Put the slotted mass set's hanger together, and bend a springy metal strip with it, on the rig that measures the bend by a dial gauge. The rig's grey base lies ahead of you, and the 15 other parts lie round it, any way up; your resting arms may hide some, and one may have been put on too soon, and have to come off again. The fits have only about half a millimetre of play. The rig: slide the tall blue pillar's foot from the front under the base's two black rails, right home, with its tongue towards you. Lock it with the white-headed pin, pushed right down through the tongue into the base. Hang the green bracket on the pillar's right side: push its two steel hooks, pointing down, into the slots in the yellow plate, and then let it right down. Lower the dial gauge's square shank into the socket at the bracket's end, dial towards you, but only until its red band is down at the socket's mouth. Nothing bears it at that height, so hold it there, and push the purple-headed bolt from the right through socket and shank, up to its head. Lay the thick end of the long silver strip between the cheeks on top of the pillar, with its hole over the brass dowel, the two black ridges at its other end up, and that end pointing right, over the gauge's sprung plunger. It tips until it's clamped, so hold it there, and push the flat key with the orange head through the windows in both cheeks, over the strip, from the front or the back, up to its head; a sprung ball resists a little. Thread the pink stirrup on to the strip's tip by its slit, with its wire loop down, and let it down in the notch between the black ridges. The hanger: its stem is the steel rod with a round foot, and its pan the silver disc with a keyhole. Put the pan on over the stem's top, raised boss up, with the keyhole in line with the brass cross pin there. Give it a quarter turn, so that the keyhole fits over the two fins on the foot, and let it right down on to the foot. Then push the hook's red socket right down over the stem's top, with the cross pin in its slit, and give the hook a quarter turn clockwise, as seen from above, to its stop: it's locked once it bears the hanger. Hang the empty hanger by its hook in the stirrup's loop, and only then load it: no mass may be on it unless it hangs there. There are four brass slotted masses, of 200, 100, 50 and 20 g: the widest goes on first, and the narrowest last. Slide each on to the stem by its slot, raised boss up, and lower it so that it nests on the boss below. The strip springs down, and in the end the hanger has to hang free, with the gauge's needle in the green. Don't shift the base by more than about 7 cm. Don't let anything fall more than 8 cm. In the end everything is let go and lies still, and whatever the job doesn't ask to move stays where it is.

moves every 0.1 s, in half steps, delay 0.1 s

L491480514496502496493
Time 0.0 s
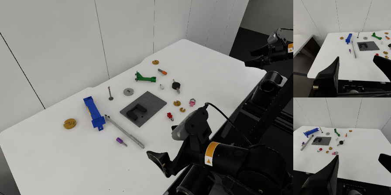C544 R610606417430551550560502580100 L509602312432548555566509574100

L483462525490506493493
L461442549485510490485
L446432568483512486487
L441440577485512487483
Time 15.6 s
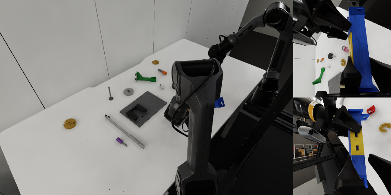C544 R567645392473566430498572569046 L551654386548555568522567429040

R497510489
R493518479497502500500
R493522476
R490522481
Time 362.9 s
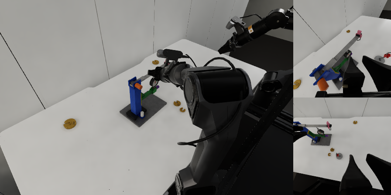C544 R584605433443575534560510579036 L518620406491558581598518498033

L559536527499522496500
L572546528499526493500
L552534519500520494500
L553536515499518493500
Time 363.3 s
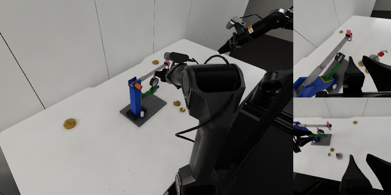C544 R584605433443575534560510579036 L528626410502558581597517486033

L562540512497520491500
L575548514497526491500
L556536510497518494500
L556536507496518493500
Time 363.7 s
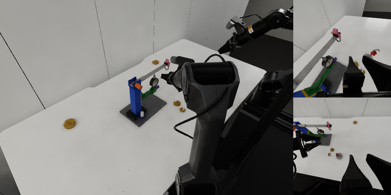C544 R584605433443575534560510579036 L537632412513559580596514474033

L562540504496520490500
L575548503495524489500
L555536500496518493500
L555536497496518493500
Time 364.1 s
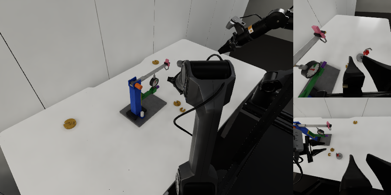C544 R584605433443575534560510579036 L547638412525560576592509463033

L555536494495518491500
L558538491495518491500
L551534490495516491500
L540532495496512493500
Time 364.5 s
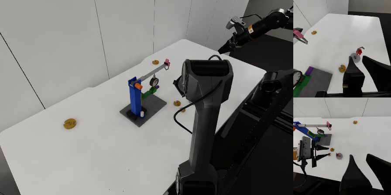C544 R584605433443575534560510579036 L555643411534560572589505454033

L530530499497508494500
L524526502497506494500
L520522500499506496500
L516518502
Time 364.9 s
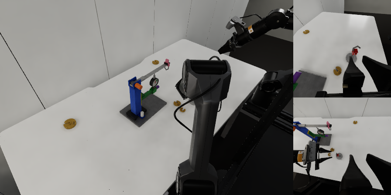C544 R584605433443575534560510579036 L559647410539561570587502450033

L513518502
L510518504
L507520507
L506516506
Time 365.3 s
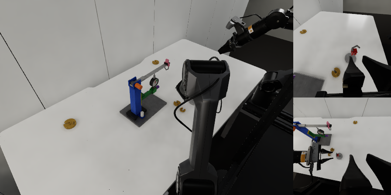C544 R584605433443575534560510579036 L560649411540560569586502449033

L506512503
L504506501
L504504501
L503504500
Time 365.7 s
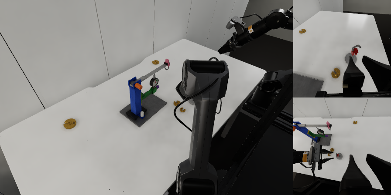C544 R584605433443575534560510579036 L561650411540560569586502449033

L503506500
L503504500
hold
hold
hold
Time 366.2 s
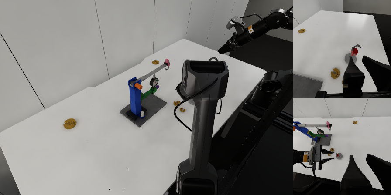C544 R584605433443575534560510579036 L561650411540560569586501449033

hold
L507510510
L510516519
L512520521
L510518519
L508514514
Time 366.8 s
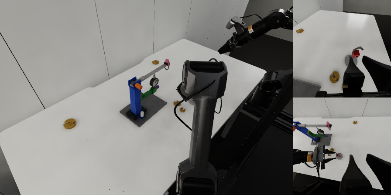C544 R584605433443575534560510579036 L563653415540560569586501449033

L505512511
L505512511
L503510509
L501508507
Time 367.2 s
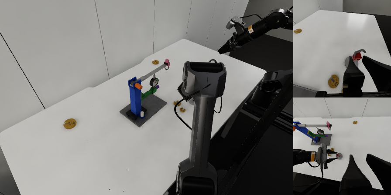C544 R584605433443575534560510579036 L564655417541560569586500449033

L500508506
L499506504497500503494
L496506501497500503494
L494506500497498503492
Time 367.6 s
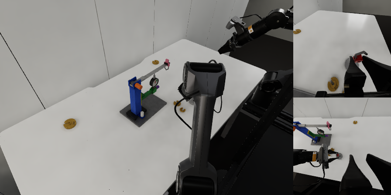C544 R584605433443575534560510579036 L565655418541559569586501448028

L494506497497498503495
L493506498497498503494
L493506498497498503495
L496506499497498503493
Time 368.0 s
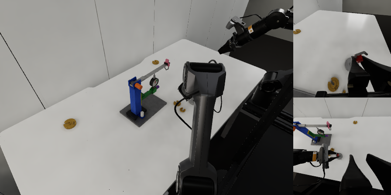C544 R584605433443575534560510579036 L565655418541560569586501449019

L497504500499500501495
L499502499499500501494
L499500499500500500494
L499502499500500500484
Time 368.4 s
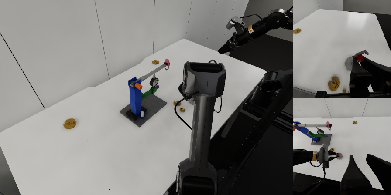C544 R584605433443575534560510579036 L565656418540560569586501449017

L499502499499500501484
L500502500499500501484
hold
hold
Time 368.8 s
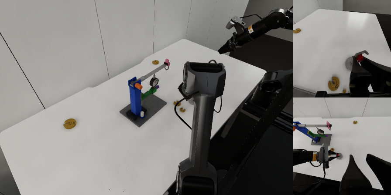C544 R584605433443575534560510579036 L565656418540561569586501449017

hold
L497494500
L497486500501500499490
L497480500
L496472501
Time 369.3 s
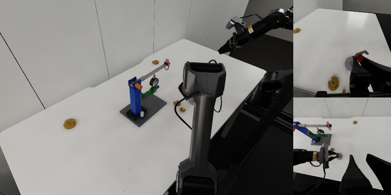C544 R584605433443575534560510579036 L565656418540561568586501449017

L482460493496486499490
L469448488490474498490
L455440482487462498490
L452434482489458500490
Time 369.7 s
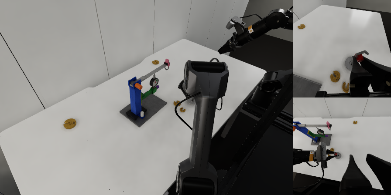C544 R584605433443575534560510579036 L560652415530567568592499460017

L452438491493456498490
L451446498494456500490
L447462509496456499490
L446474519496454499490
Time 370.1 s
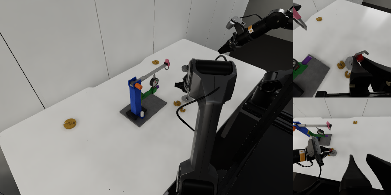C544 R584605433443575534560510579036 L551646414511572568599500484017

L447478532500452500490
L448484539503452500490
L450492540503454503490
L448496539503454503490
